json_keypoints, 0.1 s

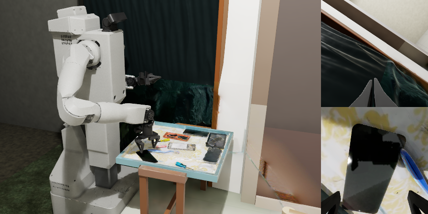R 402 -190 49, 1 -2 -100, 52 86 -1, 86. L 303 261 344, 97 0 26, 22 -52 -83, 3. Camera 1020 -1649 877, -33 88 -34, 94 35 0
{"right": {"points": [400.9, -188.3, 168.9, 374.8, -236.1, 49.5, 429.6, -144.9, 48.4]}, "left": {"points": [186.8, 261.6, 312.6, 305.2, 255.5, 334.2, 300.2, 267.2, 353.0]}}

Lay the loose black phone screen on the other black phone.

{"right": {"points": [399.4, -199.3, 166.3, 366.6, -243.3, 46.8, 432.8, -158.2, 45.9]}, "left": {"points": [186.9, 261.6, 312.4, 305.4, 255.4, 333.9, 300.4, 267.1, 352.7]}}
